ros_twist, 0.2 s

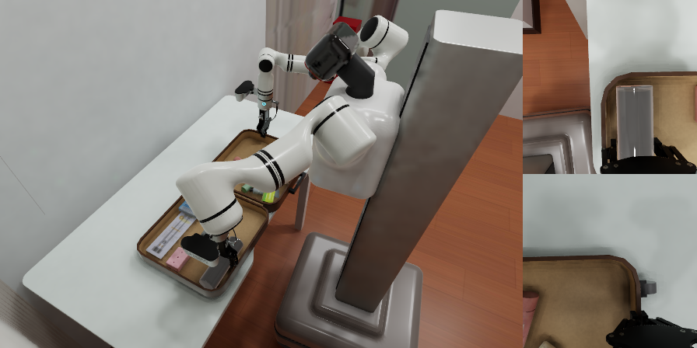R 359 -265 51, 1 0 -100, -7 -100 0, 6. L 230 312 44, 0 -3 -100, 100 -6 0, 55. Camera -72 711 894, 29 -64 -71, -91 -42 0

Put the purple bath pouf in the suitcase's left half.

right_twist: {linear: {x: 0.000, y: 0.000, z: 0.000}, angular: {x: 0.00, y: 0.00, z: 0.00}}
right_gripper: {position: 0.000}
left_twist: {linear: {x: -0.007, y: -0.010, z: 0.163}, angular: {x: -0.02, y: 0.01, z: 0.00}}
left_gripper: {position: 0.054}
